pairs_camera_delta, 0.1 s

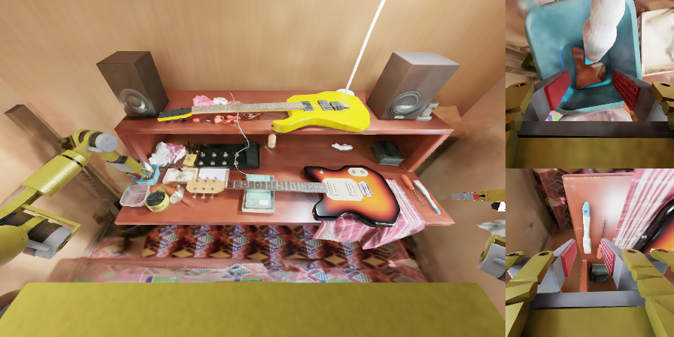R 875 119 719, 0 20 98, -100 -1 0, 37. L -563 48 903, 3 44 90, 99 11 -9, 61. Base. Head 0 49. Camera 752, 0 -66 -75

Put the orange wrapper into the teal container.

R: position x=+0 y=+0 z=+0 grip=+2 | L: position x=+0 y=+0 z=-1 rotation rx=-0.1 ry=+0.0 rz=+0.1 grip=+1 | base forward=+0 left=+0 turn_left=+0.0 | head pan=+0.0 tilt=-0.1
